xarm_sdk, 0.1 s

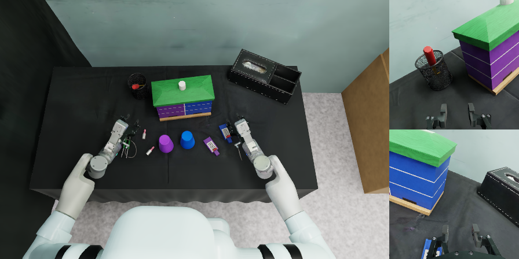R 526 -202 83, 89 33 -31, 41 -89 21, 39. L 523 225 91, 87 -34 -34, -43 -87 -24, 36. Camera 46 -43 1177, 37 0 -93, 0 -100 -1
right.set_servo_cartesian([526.0, -201.9, 83.1, 146.2, -67.8, 56.5])
right.set_gripper_position(471)
left.set_servo_cartesian([523.1, 224.6, 91.2, -145.3, -65.4, -58.7])
left.set_gripper_position(432)

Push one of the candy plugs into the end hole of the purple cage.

right.set_servo_cartesian([461.0, -173.0, 71.9, 164.9, -61.0, 43.5])
right.set_gripper_position(467)
left.set_servo_cartesian([462.8, 200.8, 78.1, -164.1, -57.3, -47.2])
left.set_gripper_position(415)
